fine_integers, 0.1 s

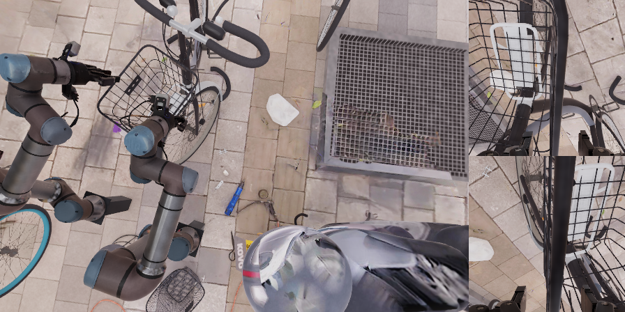R 601 -162 930, 59 4 -80, 28 92 26, 58. L 646 106 978, 47 -31 -83, 29 94 -19, 48. Camera 389 -476 1812, 12 4 -99, 31 -95 0
60139,-16199,93024,4688,24727,2154,5759,64615,10637,97766,3089,25680,-3615,4767

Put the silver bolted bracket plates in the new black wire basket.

60137,-16206,93066,4693,24718,2154,5795,56456,14936,105948,3086,25670,-3618,4800
